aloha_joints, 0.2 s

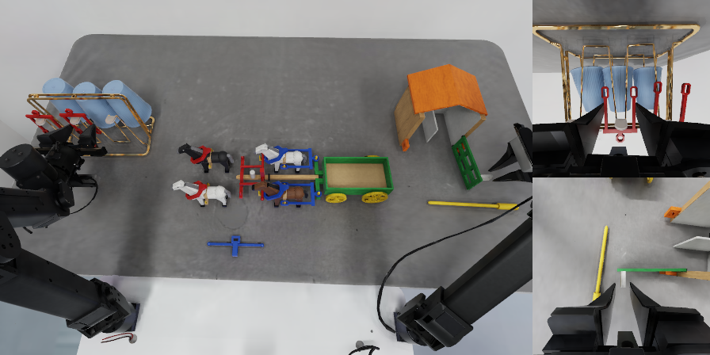R joints -41 134 120 -90 -18 -139, 330 -533 74, 1 38 -92, 100 8 4, 23. L joints 33 99 33 50 31 -171, 409 454 116, 97 2 -26, -2 100 0, 51. Camera 3 -16 717, 43 3 -90, 3 -100 -2
[0.578, 1.727, 0.578, 0.874, 0.542, -2.993, 0.56, -0.720, 2.334, 2.103, -1.573, -0.307, -2.431, 0.25]

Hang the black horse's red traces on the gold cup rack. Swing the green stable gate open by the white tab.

[0.569, 1.744, 0.582, 0.879, 0.525, -2.997, 0.44, -0.721, 2.328, 2.121, -1.585, -0.307, -2.442, 0.25]
